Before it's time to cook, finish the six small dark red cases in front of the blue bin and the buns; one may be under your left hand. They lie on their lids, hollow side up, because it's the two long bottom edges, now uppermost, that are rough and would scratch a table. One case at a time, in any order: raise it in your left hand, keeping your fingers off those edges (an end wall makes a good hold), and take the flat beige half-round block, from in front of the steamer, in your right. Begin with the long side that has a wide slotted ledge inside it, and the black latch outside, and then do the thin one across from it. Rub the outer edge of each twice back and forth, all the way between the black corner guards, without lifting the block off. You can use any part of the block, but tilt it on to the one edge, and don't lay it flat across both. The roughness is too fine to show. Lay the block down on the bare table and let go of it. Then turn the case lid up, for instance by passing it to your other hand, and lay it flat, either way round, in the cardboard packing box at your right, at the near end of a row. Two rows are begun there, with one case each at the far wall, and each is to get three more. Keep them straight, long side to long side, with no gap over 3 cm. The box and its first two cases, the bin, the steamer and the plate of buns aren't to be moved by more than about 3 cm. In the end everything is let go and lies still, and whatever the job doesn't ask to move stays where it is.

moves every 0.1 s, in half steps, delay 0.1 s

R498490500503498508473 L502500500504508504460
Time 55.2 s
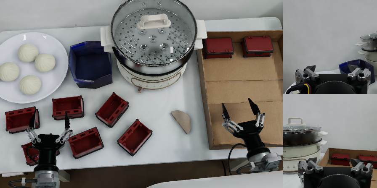C567 R575733350473514595596503527090e599699190 L431728333493506600597523506090e450705174

R494478501506494517473 L502502498509516511460
R484460498506482527481 L500506498512532519460e377486508
R474442498505468533500 L502510498514546521465e347480522
R463446490495454514500 L503510508502554502477
R453462486487444493500 L498508518486552479488
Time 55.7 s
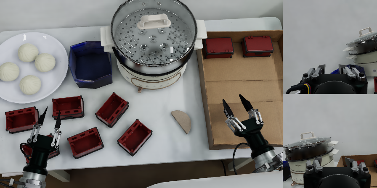C567 R567724348450505586585523548064e607695195 L433728333525498597592530477029e426701179

R452470481482442478500 L513502527471546483500
R456482482481444472500 L533512529460542494500
R455486484481444470500 L548512521464538521500
R457494486479446468500 L547512514470536545500
R461502486479446468500 L549512509475534554500
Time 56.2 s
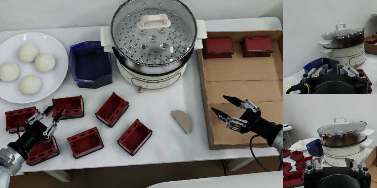C567 R554722340419533549557522579064e630682214 L440732338555531578576521438027e399693194

R463506486479446468500 L548508506479534556500
R469512489479446466500 L546510502483534557500
R471512493481446466500 L544508504485534557500
R472512499483446468500 L542512502487536557500
R468512503483446470500 L542508504489538555500
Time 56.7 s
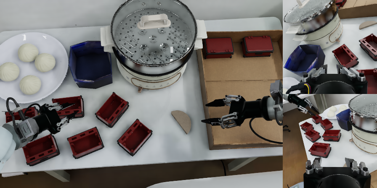C567 R545729332420559501524530593064e638673244 L448737338549568555542537417027e384683214

R461518506485448472500 L540508504489538555500
R455522506486446475500e440496651 L540508506491538555500
R457536504492444475500e440466649 L542508506493540554500
R467548507498442474500 L542508504493542554500
R483564512516448475500 L540510504491544553500
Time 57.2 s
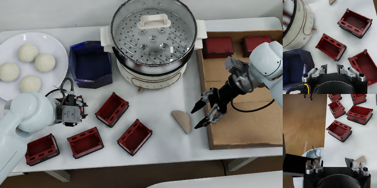C567 R539739327447574458486541590064e628672276 L456741338521592533491536407027e385681244

R494576520534452479500e470466557 L538512504491544551500
R505568515545470488500e512472505 L532514503492542547500
R513554513549482497500 L528514501492538543500e532414630
R524534506536492499500 L518510504495530534500
R522526496522498500500 L503502510498522526500
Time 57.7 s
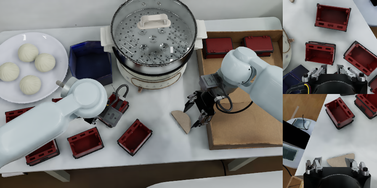C567 R539756332468591475464512592064e625665285 L465744338492597523448515416027e394674273

R511512495512500501500 L500504504499510514500e512460539
R507506493 L498498504e504478518
hold
hold
hold
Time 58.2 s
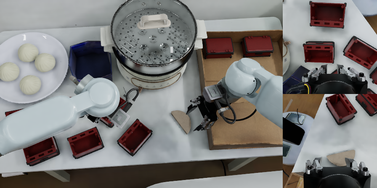C567 R541758332468593482464505593064e629664281 L465744339485596523441510420027e397666282

L498518502494500497500
L498536504490500497500
L493564507484500497500e513500513
L493582507480502496500e520500520
L483572510486500501500
L489556507492498499500
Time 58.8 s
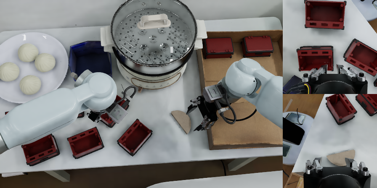C567 R541758332468593482464505593064e629664281 L465757340488598512440503420027e399667283

L498542500
L498536498e507490513
R500500502500512500500 L502526498e506482517
R500502502500522500500 L496518502
R498504500500540502500 L498512502
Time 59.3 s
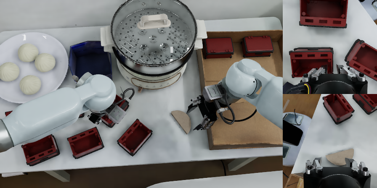C567 R541759333467593485472505596064e630665278 L464766340488599510440501420027e402667285

R498508500500554502500 L500510500
R501510494498562504500 L500506500500500500474e503486510
R499510494498566504500 L502504498500500500474e503480512
R499512492498568502500 L498498504502500502485
R495512489500566504500
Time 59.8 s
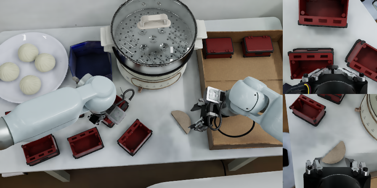C567 R538760336461592504521504598064e634666271 L464767340488599510441501419003e402665287

R518510504500576498500e510414539 L502482500
R524510506498582496500e502464518 L502462498
R512522505498578498500e489510513 L502428502500500498499e485450509
R498536504498572500500 L502406504e481434510
R482550496496538502500 L521412492488496475499
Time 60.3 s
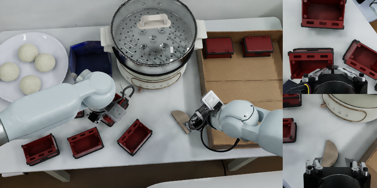C567 R541764342473591530579503562064e634657276 L464756340489599509441500419003e399660286

R472550499496508502500 L541432472476492452499
R487530507e481500530 L539458472473486445499
R492512501e489484527 L545476468469488445499e470512461
R498498504 L545486466469488443499e477518466
R499498508 L539486470469486445499
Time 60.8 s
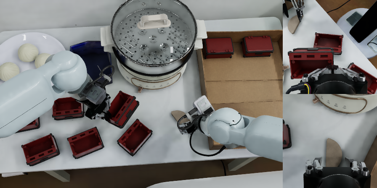C567 R537771341473592529581505559064e631661281 L476745331532594486447506415003e391659279

L535490469471486449499
Re494482518 L535492471472488453499
Re494476520 L524496480479490466499
R500496504 L513500487486492479499
L509498495493496489499
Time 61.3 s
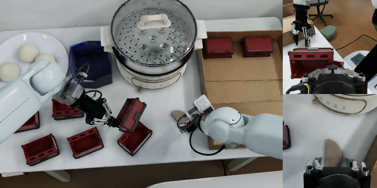C567 R537770342473592529581505559064e630658283 L484743324569567471457505410003e389666273

Le500494504
Le499490506
hold
hold
hold
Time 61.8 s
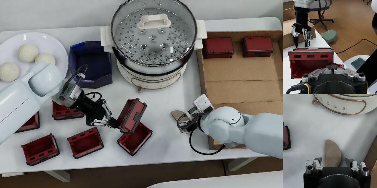C567 R537770342473592529581505559064e630658283 L485743323570566471458504409003e389666273

hold
hold
hold
hold
R498506502
R496512504
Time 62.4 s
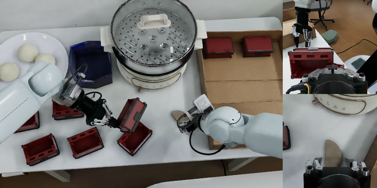C567 R537770342473592530581505559064e629658284 L485743323570566471458505409003e389666273

R498514504
R498516502
R498518504e488490519
R498518504e488488521
R499512506
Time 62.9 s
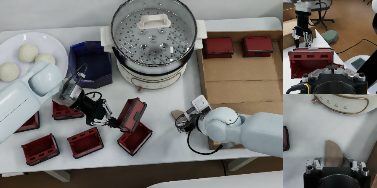C567 R536774343473592529581505558064e628658286 L485743323570566471458505409003e389666273

R500508504
R502510500
R502512498
R502516498e493492511
R500500500
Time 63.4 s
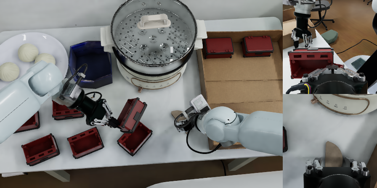C567 R535775345472591531581505558064e626657288 L485743323570566471458505409003e389666273

R500500500500500500500
R500500500
hold
R502502496
R502502496
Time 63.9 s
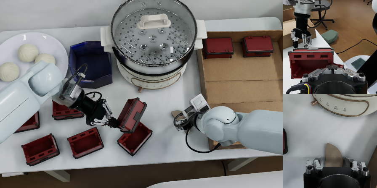C567 R535774345472591531581505558064e626656289 L485743323570566471458505409003e389666273

R507498489498498498500
R512492483496498498500
R511492491
R506492501
R502498502500500500460e497486510
R500498502500500500460e495484512
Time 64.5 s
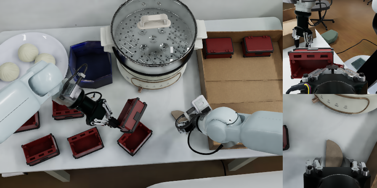C567 R536774343473592529581505559059e627655288 L485743323570566471458505409003e389666273

R500498504500500500460
R498496504500500500460
R504482496500500500460
R509466489500500500460
R503430486502486502490
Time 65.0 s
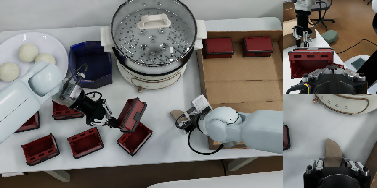C567 R537771341473592529580505559045e628651288 L485743323570566471458505409003e389666273

R495402487504472504490
R480386502505454507490
R467386509505442509490
R462384519507438511490
R462386519509438511490e497424510
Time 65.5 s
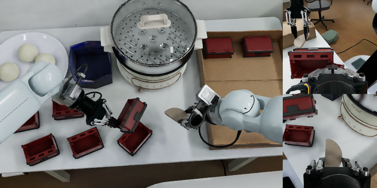C567 R528745336456589513545509589045e633638285 L485743323570566471458505409003e389666273

R460394520509438509490e483426527
R450400517509436507490
R425422509509436509490
R407444501507436509490
R396476492505442507490
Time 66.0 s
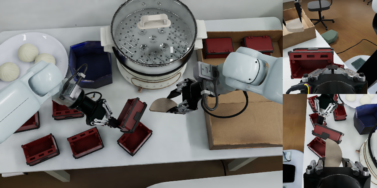C567 R513724335446584489489506599045e626627293 L485743323570566471458505409003e389666273

R392496494506448505490
R420518492502468502490
R450532497500488500490e454526536
R482524498e485522513
R494510497
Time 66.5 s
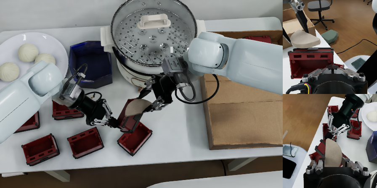C567 R497726334448583479466503594045e612627306 L485743323570566471458505409003e389666273

hold
hold
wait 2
R504506502
R504510504
R504512504
